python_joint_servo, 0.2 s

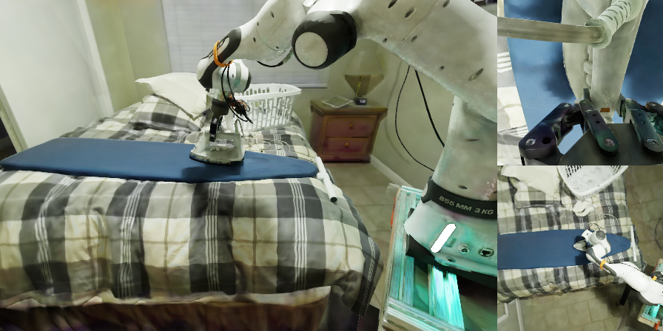R joints 12 59 -34 -71 49 129 -63, 789 -119 221, 24 13 -96, -48 88 0, 35. Camera 148 587 572, 48 -75 -46, -84 -55 1
arm.servo_j([0.207, 1.027, -0.597, -1.246, 0.860, 2.244, -1.102])
arm.gripper.move(0.035)

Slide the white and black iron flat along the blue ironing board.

arm.servo_j([0.193, 1.050, -0.591, -1.204, 0.835, 2.214, -1.065])
arm.gripper.move(0.000)
